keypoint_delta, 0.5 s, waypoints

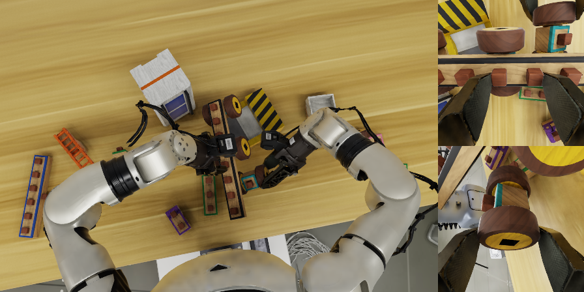R 99 785 91, -59 64 -49, 11 67 73, 51. L 6 745 126, 50 87 6, 19 -4 -98, 45. Camera 894, 0 98 20, 100 0 0

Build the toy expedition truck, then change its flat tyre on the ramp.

R500521493497511523500465452 L507511509490503549507498460
